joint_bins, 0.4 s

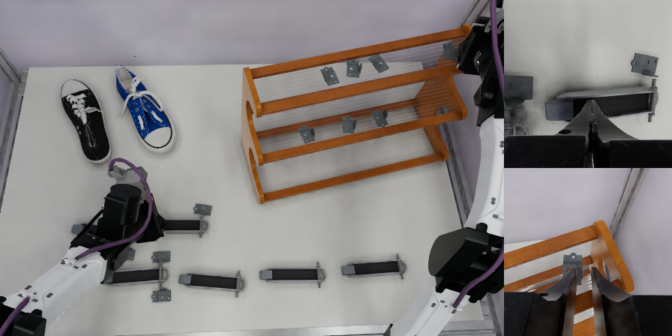R joints -19 117 126 -29 -10 -4, 566 -473 333, 93 -14 -34, -15 -99 0, 17. L joints -21 87 38 1 3 -28, 321 159 33, 61 -29 -74, -1 -93 36, 0. Camera 7 2 1003, 41 -5 -91, -4 -100 4

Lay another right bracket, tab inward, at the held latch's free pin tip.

128 125 117 133 128 127 50 128 128 129 126 128 128 0
